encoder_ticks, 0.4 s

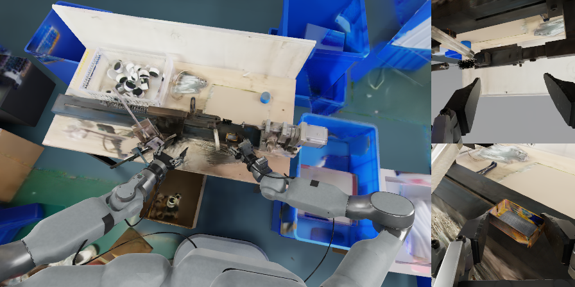R joints 12 52 -85 105 77 12 33, 542 70 83, 71 59 -38, 64 -77 2, 55. L joints 39 19 28 -137 96 11 16, 429 268 203, 85 -31 -42, 34 94 0, 63. Camera 160 77 1046, 33 6 -94, 17 -98 0
2181,2644,1084,3245,2921,2179,2421,55,2496,2265,2368,485,3140,2174,2228,63

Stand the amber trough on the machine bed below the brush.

2151,2716,1106,3138,2944,2189,2382,48,2496,2265,2368,485,3140,2174,2228,63
